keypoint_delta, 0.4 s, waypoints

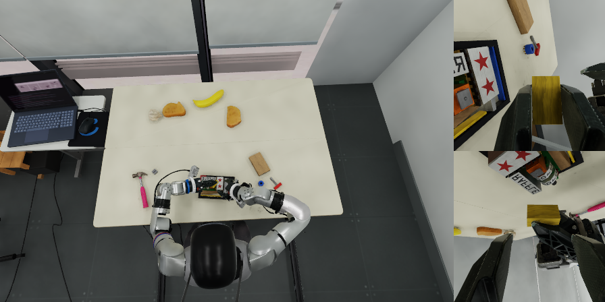R -20 951 192, -60 72 36, -61 -11 -78, 51. L -58 987 216, 92 33 23, 37 -91 -17, 22. Camera 1104, 0 94 35, 100 0 0

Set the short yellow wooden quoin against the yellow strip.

R495503501508501508495499492 L500500500496511502505489498
